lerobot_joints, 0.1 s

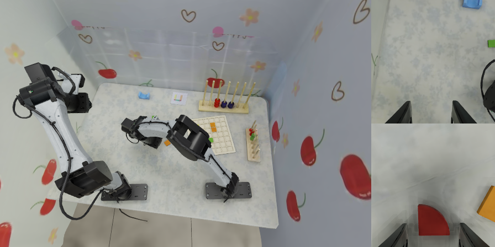R joints 60 127 93 -55 18 90, 251 108 17, 28 -14 -95, -49 -87 -1, 43. L joints 30 78 101 -85 14 26, 260 331 325, 51 1 -86, 1 -100 -1, 34. Camera -168 -46 914, 50 0 -87, -1 -100 -1
{"right_j1.pos": 60.4, "right_j2.pos": 126.7, "right_j3.pos": 92.7, "right_j4.pos": -55.2, "right_j5.pos": 17.8, "right_j6.pos": 89.8, "right_grip.pos": 44, "left_j1.pos": 29.5, "left_j2.pos": 77.6, "left_j3.pos": 100.6, "left_j4.pos": -85.4, "left_j5.pos": 13.9, "left_j6.pos": 25.7, "left_grip.pos": 35}

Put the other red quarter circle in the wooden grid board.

{"right_j1.pos": 60.6, "right_j2.pos": 127.3, "right_j3.pos": 92.4, "right_j4.pos": -55.1, "right_j5.pos": 19.5, "right_j6.pos": 90.0, "right_grip.pos": 45, "left_j1.pos": 29.5, "left_j2.pos": 77.6, "left_j3.pos": 100.6, "left_j4.pos": -85.4, "left_j5.pos": 13.9, "left_j6.pos": 25.7, "left_grip.pos": 33}
